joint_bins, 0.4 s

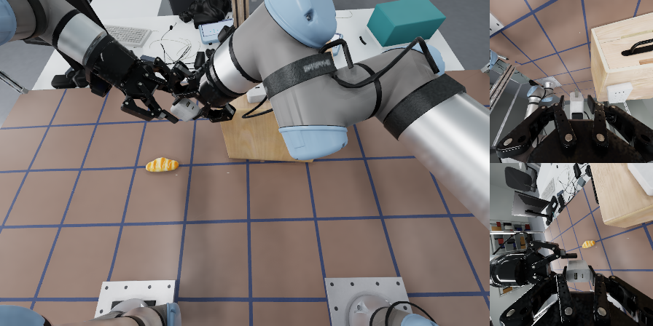R joints 113 -86 89 -126 -59 53, 485 116 442, 22 66 -72, -26 -67 -70, 48. L joints -81 -99 -73 -123 51 -53, 491 139 429, -24 -67 -71, 94 -34 0, 54. Camera 177 -21 796, 43 3 -90, -2 -100 -5

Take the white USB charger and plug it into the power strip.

119 132 102 176 121 96 25 144 112 176 85 135 145 159
